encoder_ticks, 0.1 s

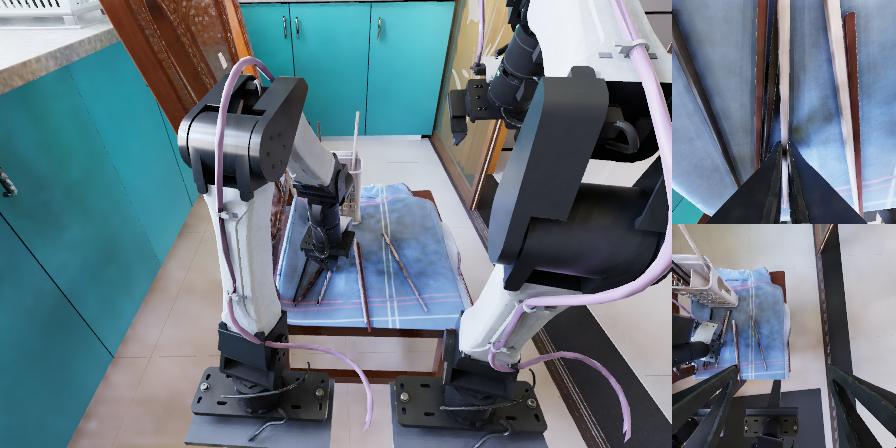R joints -12 74 92 -79 -6 -11, 279 -191 323, 49 0 -87, 1 -100 1, 90. L joints -15 103 52 -34 0 -4, 293 70 16, 10 -2 -99, -20 -98 0, 5. Camera -240 1 556, 78 8 -62, 7 -100 -4
1911,2895,3091,1154,1983,1922,90,1876,3217,2640,1665,2044,2007,5

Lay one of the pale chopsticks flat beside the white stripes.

1911,2895,3091,1154,1983,1922,90,1877,3191,2660,1620,2044,2007,0
